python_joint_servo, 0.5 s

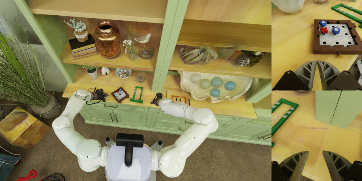R joints 20 -46 -56 -100 121 6 -20, 556 -182 58, 60 20 -77, 32 -95 0, 25. L joints 30 -34 -8 -57 -56 8 -44, 584 276 38, 50 -56 -66, -74 -67 1, 0. Camera -100 -33 1222, 54 3 -84, 7 -100 1
right.servo_j([0.342, -0.795, -0.975, -1.752, 2.117, 0.113, -0.354])
right.gripper.move(0.025)
left.servo_j([0.527, -0.600, -0.143, -1.003, -0.984, 0.146, -0.770])
left.gripper.move(0.000)

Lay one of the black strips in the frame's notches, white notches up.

right.servo_j([0.404, -0.648, -1.058, -1.801, 2.075, 0.106, -0.361])
right.gripper.move(0.024)
